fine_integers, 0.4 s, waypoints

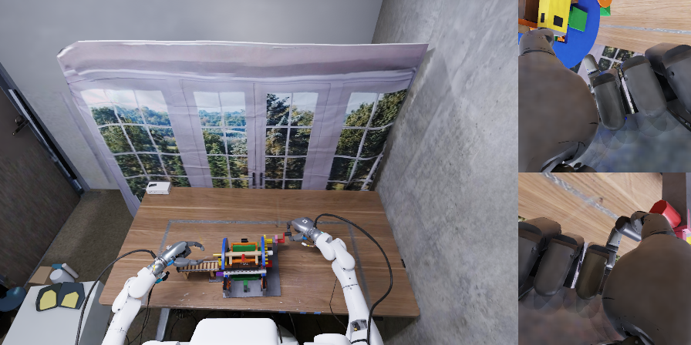R 599 -185 133, 15 26 -95, -99 -4 -17, 15, tips -68 -149 224, -67 -173 225, -35 -148 128, -15 -150 123, 1 -156 117. L 450 220 196, 4 -77 -64, 100 5 0, 43, tips -61 144 221, -60 197 222, -27 155 120, -5 155 118, 13 161 109. Camera -129 -55 1312, 70 1 -71, 1 -100 -1
59855,-18456,13344,-20699,19443,1038,1516,-6837,-14944,22372,-6731,-17256,22543,-3458,-14755,12823,-1479,-14975,12261,112,-15595,11735,45023,21995,19555,16528,17317,-7710,4322,-6096,14391,22119,-5996,19669,22166,-2717,15517,11981,-510,15470,11773,1322,16086,10900

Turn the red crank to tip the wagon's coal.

60917,-18335,12088,-20635,19447,1045,0,-6843,-14930,22379,-6725,-17244,22539,-3463,-14766,12809,-1480,-14977,12259,111,-15595,11735,45025,21997,19554,16523,17323,-7722,4486,-6075,14465,22108,-5970,19603,22158,-2713,15509,11992,-510,15470,11772,1317,16101,10885
